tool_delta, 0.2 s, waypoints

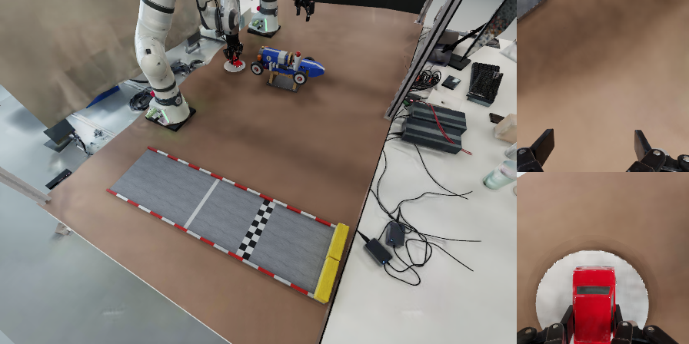R -163 825 1395, 0 100 1, 74 0 67, 44. L 252 647 1533, 0 100 0, -53 0 85, 87. Camera 869, -1 83 56, 100 2 0

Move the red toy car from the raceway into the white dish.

R499498501500500500460 L500500500500500500501
